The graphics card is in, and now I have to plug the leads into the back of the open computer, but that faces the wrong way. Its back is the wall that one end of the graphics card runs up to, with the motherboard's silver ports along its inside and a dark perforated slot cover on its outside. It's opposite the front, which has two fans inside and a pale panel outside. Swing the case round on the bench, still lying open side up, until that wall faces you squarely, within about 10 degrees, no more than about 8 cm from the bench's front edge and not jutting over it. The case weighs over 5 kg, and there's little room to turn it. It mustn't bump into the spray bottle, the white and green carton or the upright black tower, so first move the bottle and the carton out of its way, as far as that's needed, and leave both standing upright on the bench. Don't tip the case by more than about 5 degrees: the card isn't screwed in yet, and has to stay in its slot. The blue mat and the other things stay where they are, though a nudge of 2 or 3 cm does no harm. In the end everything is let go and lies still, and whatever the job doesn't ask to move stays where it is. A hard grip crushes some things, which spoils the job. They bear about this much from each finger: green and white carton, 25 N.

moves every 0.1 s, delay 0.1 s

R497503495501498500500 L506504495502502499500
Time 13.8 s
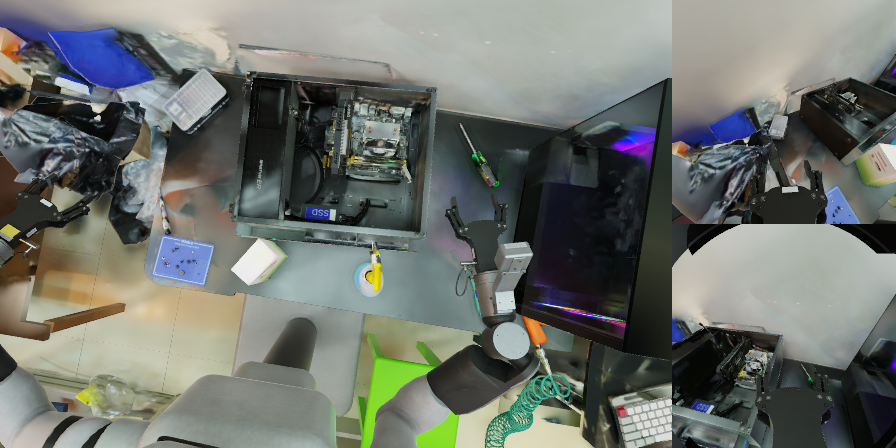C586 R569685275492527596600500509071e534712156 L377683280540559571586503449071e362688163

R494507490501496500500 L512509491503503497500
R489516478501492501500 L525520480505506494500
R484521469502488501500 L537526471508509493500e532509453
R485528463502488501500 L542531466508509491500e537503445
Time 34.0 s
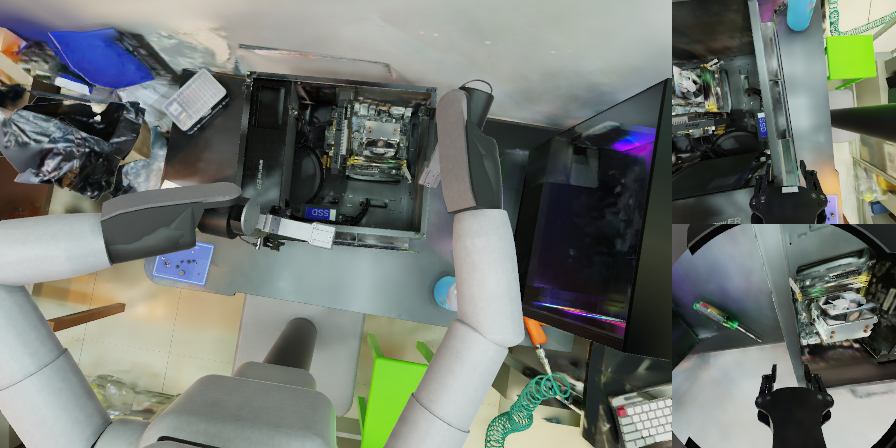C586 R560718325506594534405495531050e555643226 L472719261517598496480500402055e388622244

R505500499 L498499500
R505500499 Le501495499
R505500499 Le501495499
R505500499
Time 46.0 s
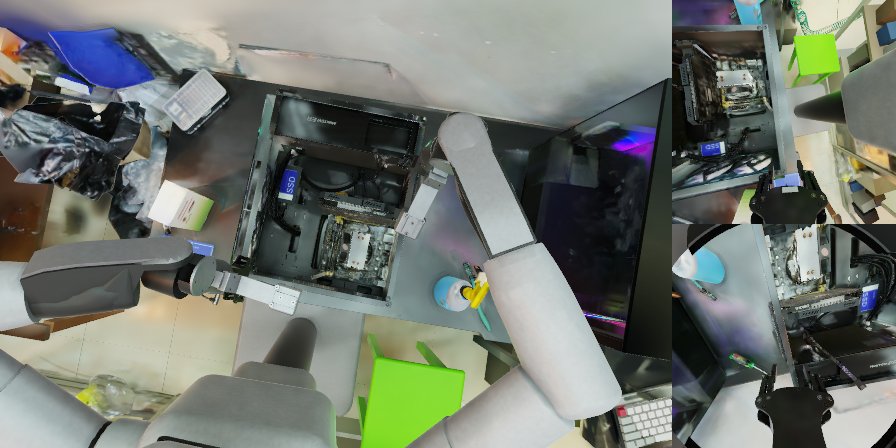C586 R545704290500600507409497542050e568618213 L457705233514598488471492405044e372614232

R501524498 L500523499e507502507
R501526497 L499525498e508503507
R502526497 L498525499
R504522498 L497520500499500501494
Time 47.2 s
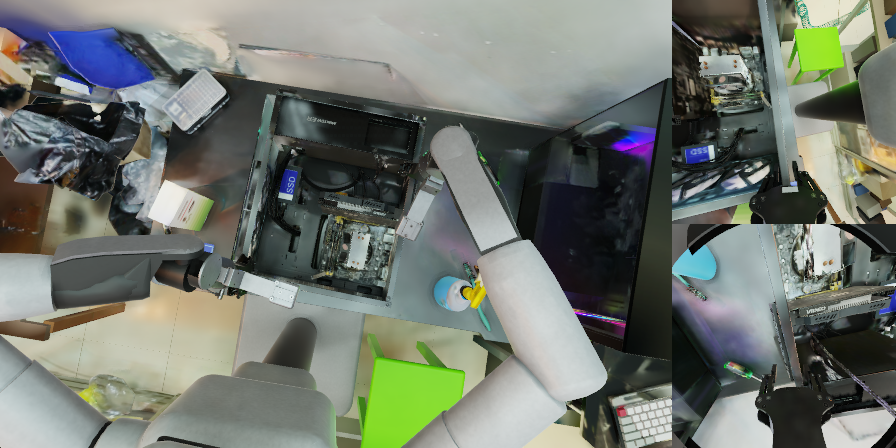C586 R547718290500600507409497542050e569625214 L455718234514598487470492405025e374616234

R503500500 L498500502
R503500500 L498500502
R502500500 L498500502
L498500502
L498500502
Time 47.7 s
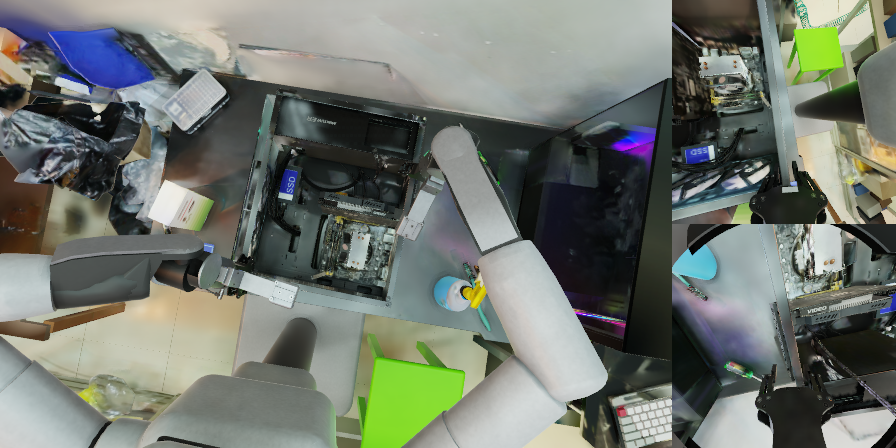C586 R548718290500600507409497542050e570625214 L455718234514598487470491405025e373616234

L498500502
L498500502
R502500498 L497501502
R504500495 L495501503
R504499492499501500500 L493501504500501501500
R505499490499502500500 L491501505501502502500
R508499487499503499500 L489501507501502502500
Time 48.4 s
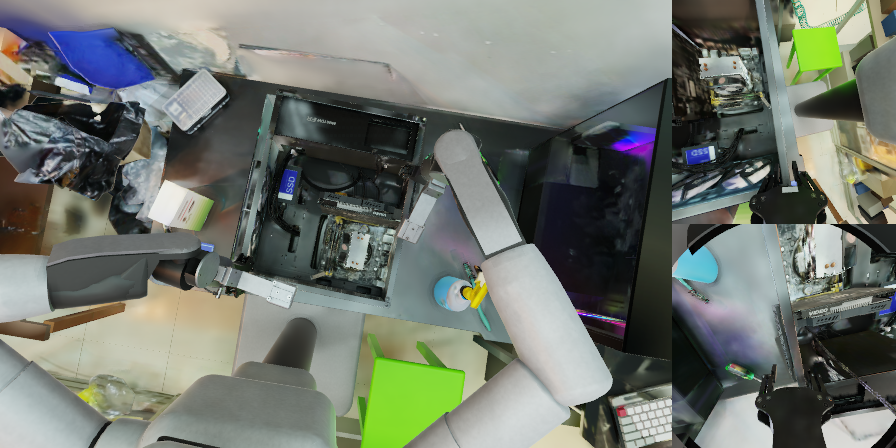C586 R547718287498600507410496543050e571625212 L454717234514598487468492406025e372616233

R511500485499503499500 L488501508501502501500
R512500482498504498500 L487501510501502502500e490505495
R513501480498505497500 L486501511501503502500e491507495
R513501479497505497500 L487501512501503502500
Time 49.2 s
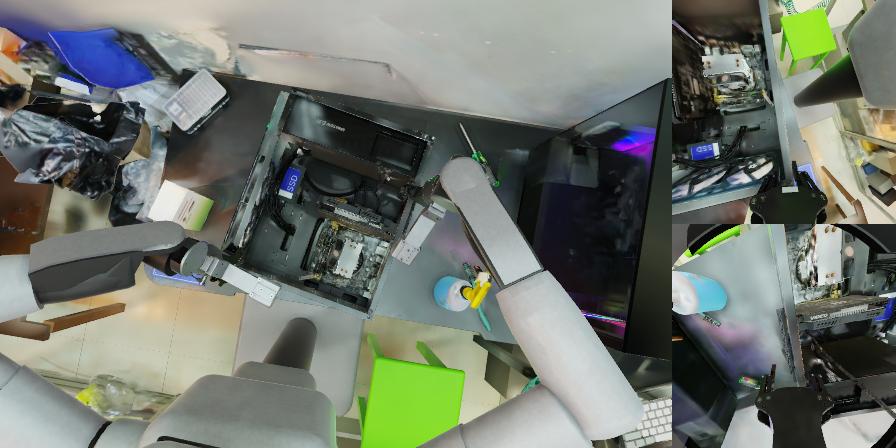C586 R547716274498600504416496554052e578622203 L446717241509599488453494412024e369615230

R508502470496507497500 L486501519501506501500
R506502468496508498500 L486500521502507501500
R504503468496508498500 L485500523503507502500
R502503468496507498500 L487500525503507502500e497506500
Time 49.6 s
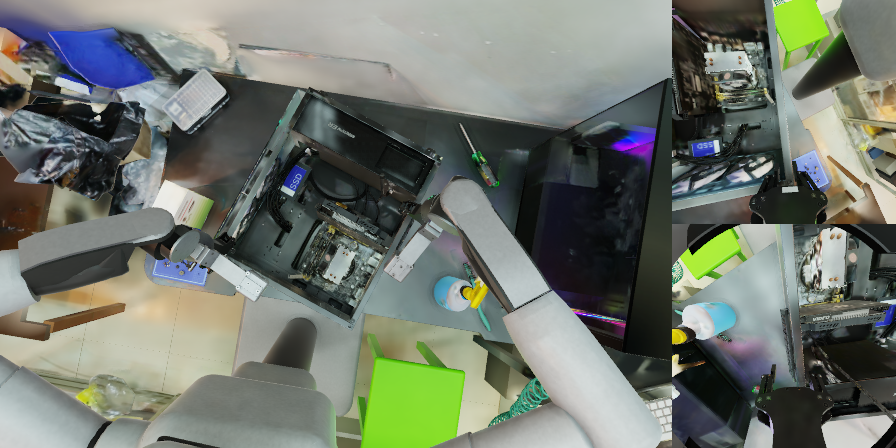C586 R546715264499600501422498563052e582621197 L441717248507599488442494418024e367617229

R501503468496507499500 L488500525503508502500e497508501
R499502468495508499500 L490500524503507501500
R497502468495508499500 L490499524503507501500
R495502469495507499500 L491499525503508501500
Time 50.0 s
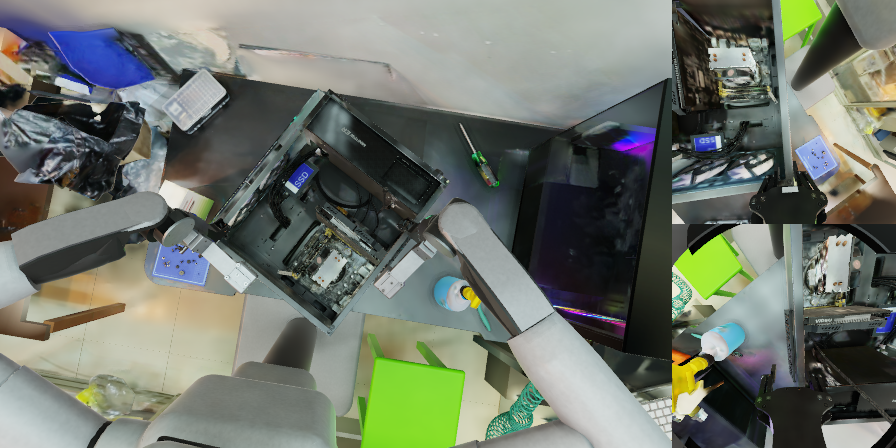C586 R544715254498600498430500571052e585621191 L438716255504599490432496427025e367618229

R493502469495507499500 L491499527503508501500
R492503469495507499500 L493499528503507501500
R490503469495507500500 L493500528503507501500
R489503470495507500500 L495499528504508501500
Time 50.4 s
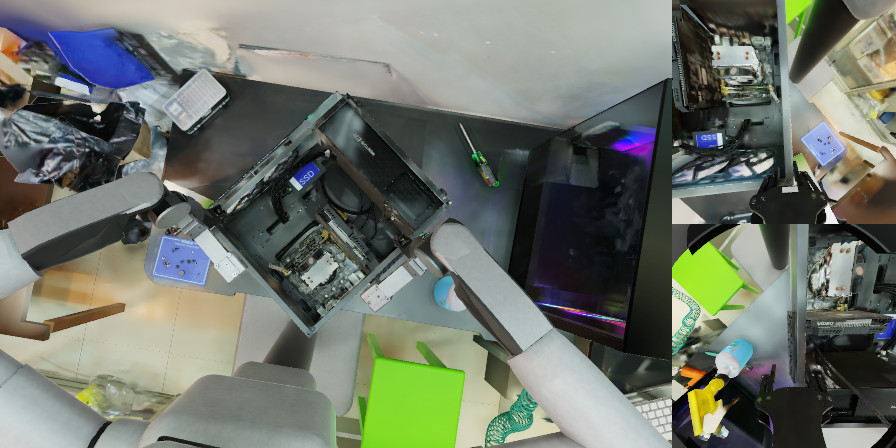C586 R540715245498600496439502579051e587622187 L436716264503600492423497436025e369618231

R488503470495506500500 L496499528504508501500
R487502470495506501500 L497499528504508501500
R485502470495507501500 L498498528504508501500
R484502472495507501500 L500498528503508501500
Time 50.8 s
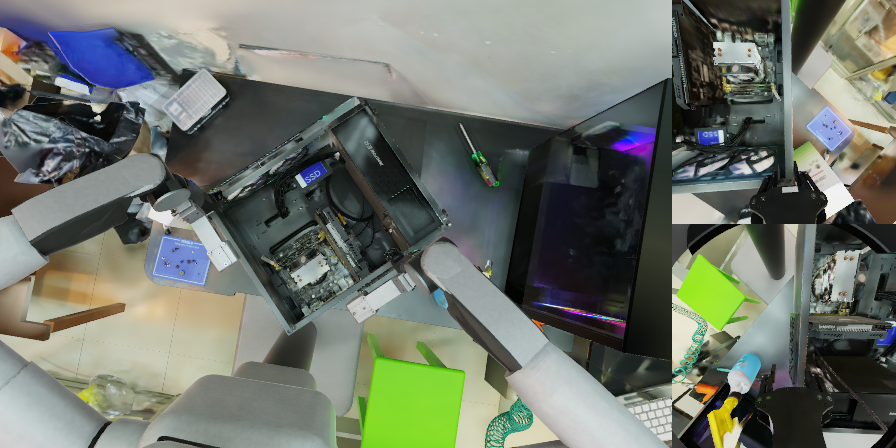C586 R534714237496600493448503585052e588622185 L435716272501600495415498447025e372618234

R483502473495506501500 L500498529504508500500
R481502473495506501500 L502498530504507500500
R480502474495505502500 L502497529504507500500
R479502475494505502500 L504497529504508500500
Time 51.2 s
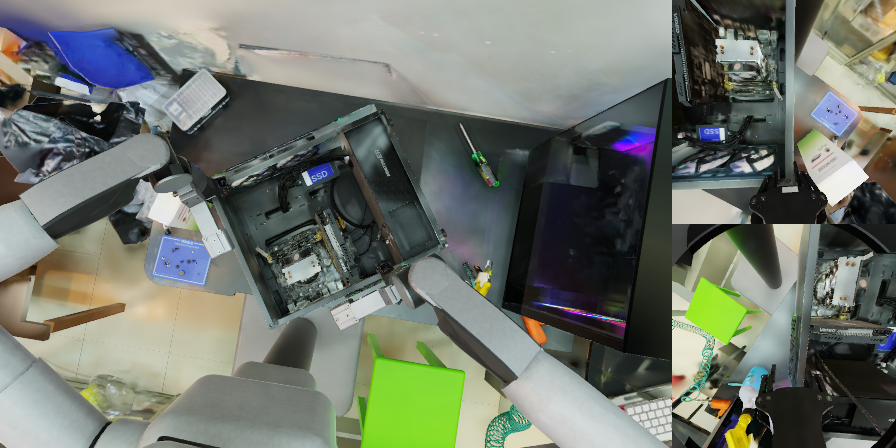C586 R528714230493599492458505591051e588622185 L436716281501600497409500459025e377618237

R478502475494506502500 L505497528504508500500
R477502476495505501500 L507497529504508500500
R477502476495505502500 L509496528504508500500
R477502476494505502500 L510496528504508499500
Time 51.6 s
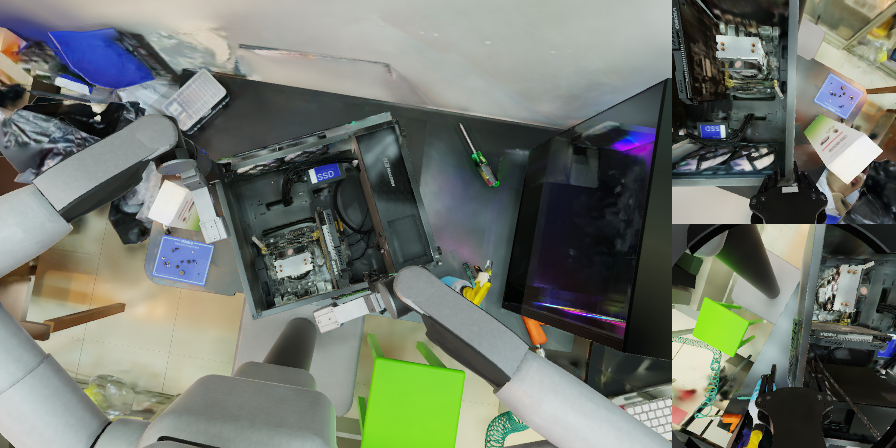C586 R520714226490599490469506595051e587622187 L439716290500600500404500471025e382619241

R476501476494505502500 L512496527503508499500
R475501477495505502500 L513496526503508499500
R475501478495505502500 L514496526504508499500
R475502479494505502500 L515496525504508498500
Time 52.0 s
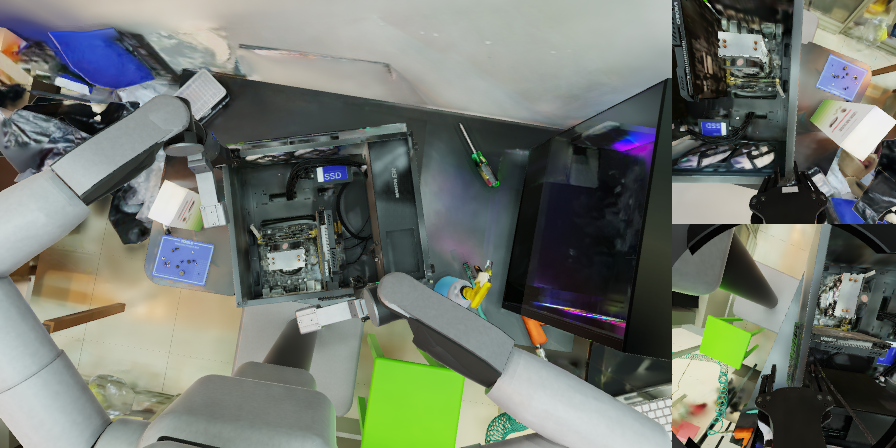C586 R511714222486599490480507598051e586623191 L443715299501600503401502484025e389621244

R475502480494504503500 L516496524503508498500
R476501481495504503500 L517496523503507498500
R476501482495504502500 L518496522503507498500
R478501482494503502500 L516495518502506498500
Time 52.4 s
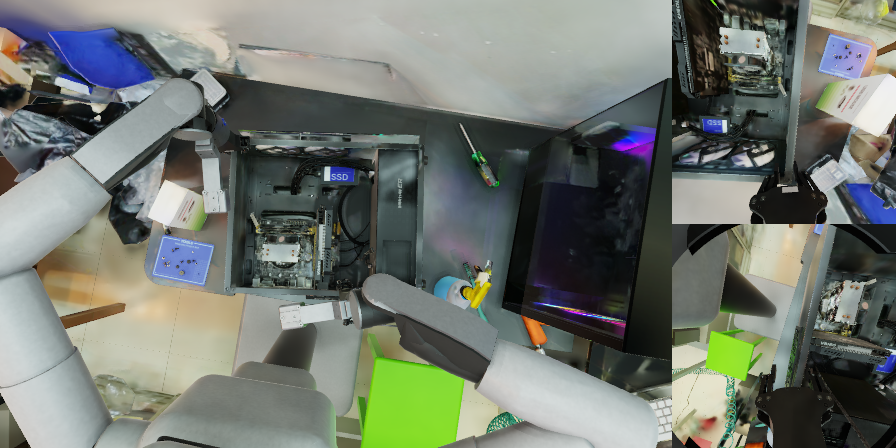C586 R502714221482598489491509599051e584625196 L449715307503600505400503498025e397623247

R481501483495501502500 L514495515502504498500
R485500485495501502500 L511495512502503498500
R488500486496500501500 L508496509502502499500
R492500486496499501500e495496506 L506496507
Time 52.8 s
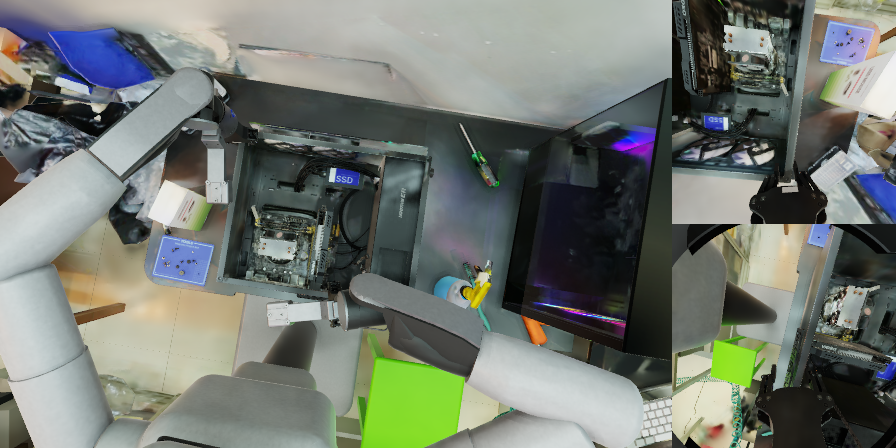C586 R498714220481598489495510599051e582626199 L451715310504600506400504503025e400625249

R495500486496498501500e497495503 L504496505
R497500486496498501500 L503496504
R497500486496498501500 L503496503
R497500486496498501500 L503496503
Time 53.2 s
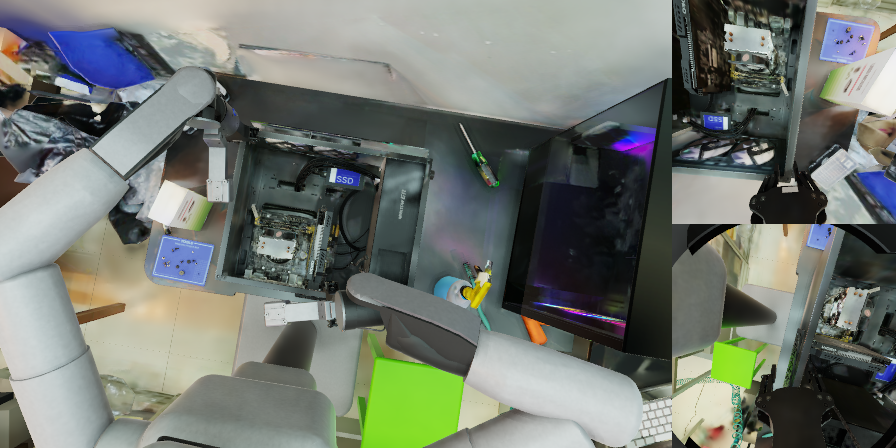C586 R497714220480597489494510599051e582626200 L452715310504600506400504503025e401625249

R497500486496498501500 L503496504
R497500486496498501500 L503496504
R497500486496498501500 L503496503
R497500488496498500500 L503496502501499499505
R498500491497498500500 L502496501501500499505
R499498496498499501500 L500495498500500500519
R500497502500500501500 L497494496500500500517
R500482504500501500508e498485495 L498480496500500500523
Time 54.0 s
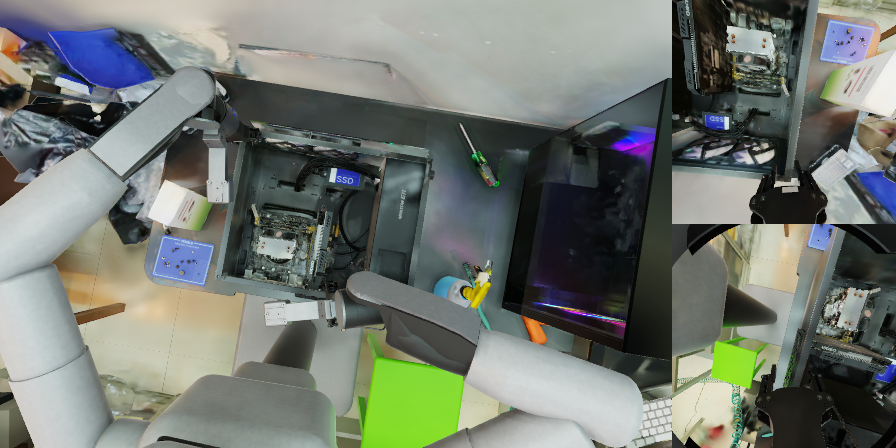C586 R497714220480597489494510599050e581624199 L452713309504600506400504503043e400623248

R501468505500501500509e498477492 L498466497500500500515
R501464507502499499514 L500463500501501500518
R501466507502500500510 L500467500501500500512
R500476505502500500508 L500477499500500500510
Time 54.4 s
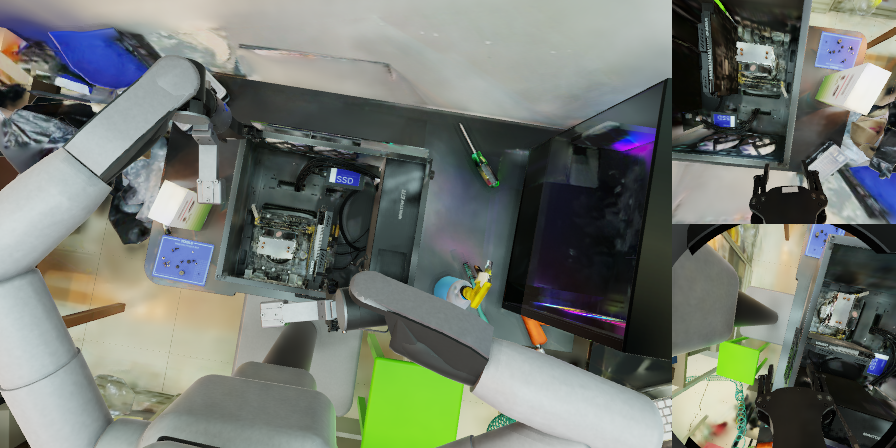C586 R497701221480597488494511599067e581618197 L451701308504600505400504502066e399618246

R500485504 L500485500501501500505e504486496
R500493501 L500493501e504489497
R500497501 L499497500
L499499500
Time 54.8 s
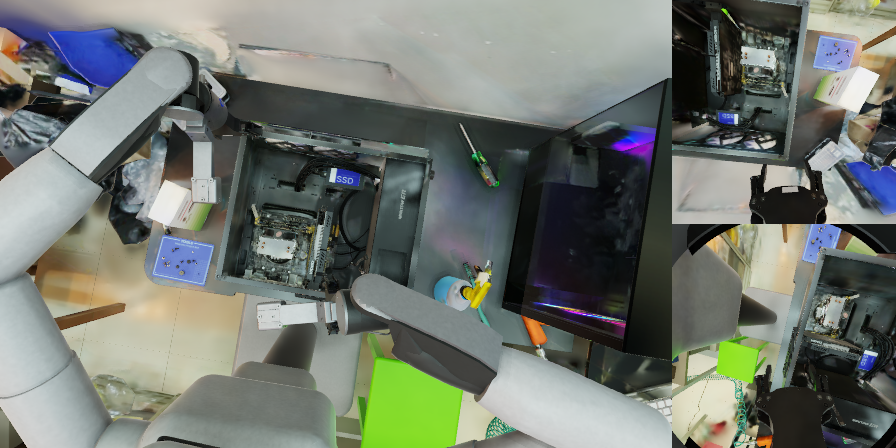C586 R498697222480597489494510599070e581616195 L451697308504600506400504503070e399614245

hold
hold
hold
hold
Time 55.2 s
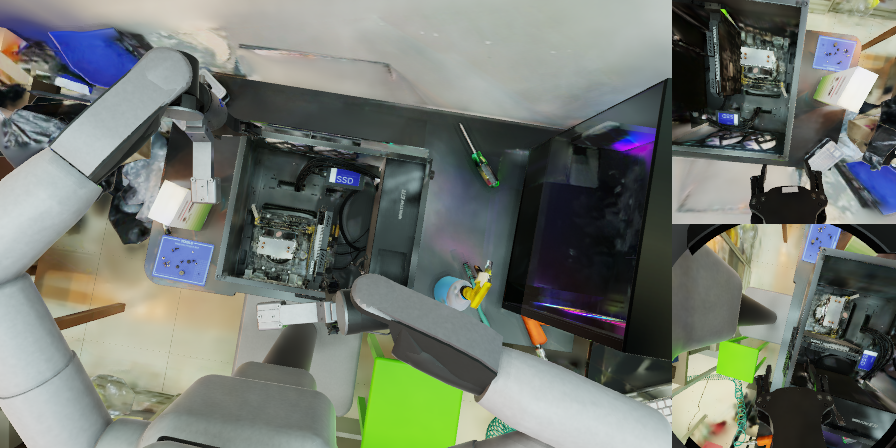C586 R498697222480597489494510599070e581615195 L451697308504600506400504503070e399614245

hold
hold
hold
hold
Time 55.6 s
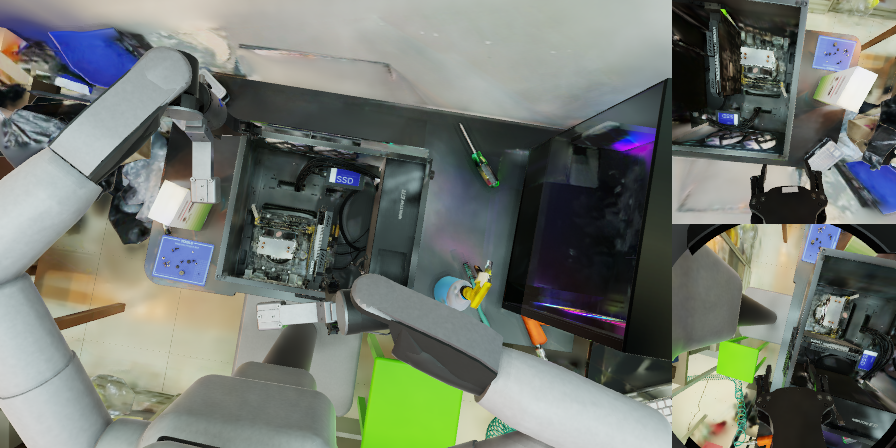C586 R498697222480597489494510599070e581615195 L451697308504600506400504503070e399614245

hold
hold
hold
hold
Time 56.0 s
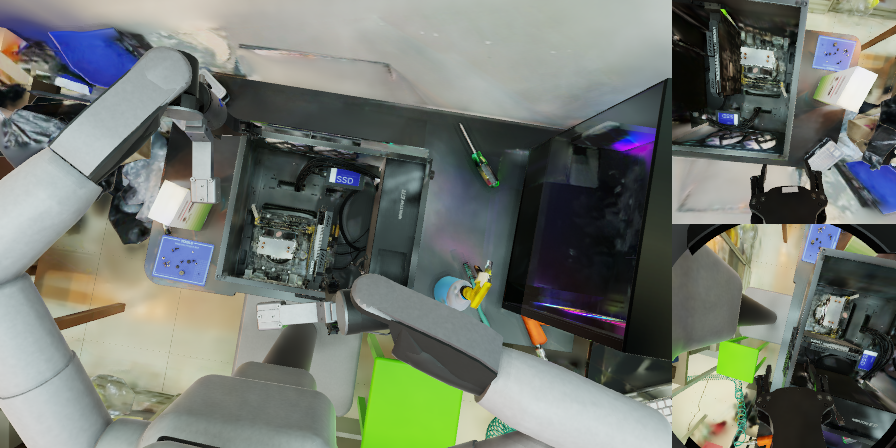C586 R498697222480597489494510599070e581615195 L451697308504600506400504503070e399614245

done
